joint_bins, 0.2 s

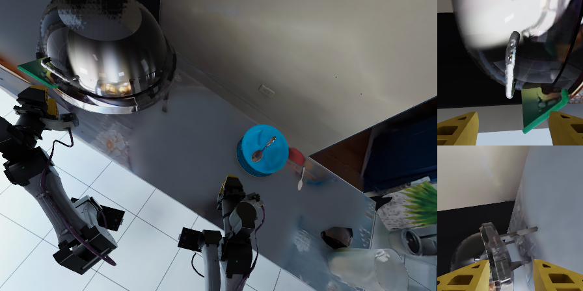R joints 9 29 52 -46 0 90, 208 -194 303, 91 16 -38, -38 -6 -92, 29. L joints 54 53 49 -2 46 94, 270 405 351, 99 14 -7, -7 -1 -100, 51. Camera -4 0 988, 42 -17 -89, 23 -93 28

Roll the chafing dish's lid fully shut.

128 128 128 128 128 128 81 128 128 128 128 128 128 137
